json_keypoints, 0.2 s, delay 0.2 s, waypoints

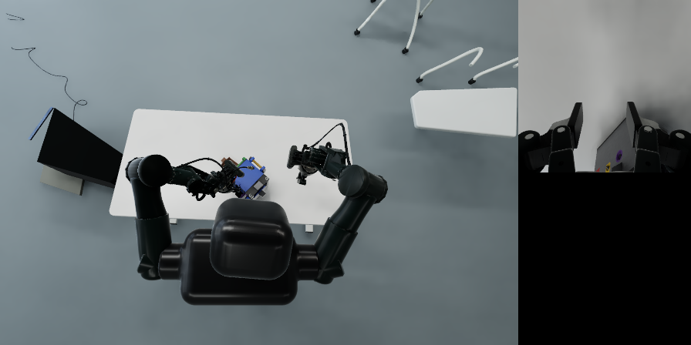R 378 -232 171, 9 10 -99, -98 19 -7, 45. L 319 57 154, 22 -21 -95, -68 -73 0, 36. Camera 10 -45 1283, 31 0 -95, 2 -100 1
{"right": {"points": [366.9, -244.5, 289.4, 409.9, -238.6, 172.9, 346.2, -226.0, 168.2]}, "left": {"points": [292.0, 81.9, 268.6, 299.6, 36.5, 154.4, 337.6, 77.5, 154.3]}}

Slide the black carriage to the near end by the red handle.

{"right": {"points": [367.3, -243.7, 289.4, 410.2, -238.0, 172.7, 345.3, -225.8, 168.2]}, "left": {"points": [290.2, 83.9, 301.7, 302.1, 27.4, 193.8, 334.3, 62.8, 189.5]}}
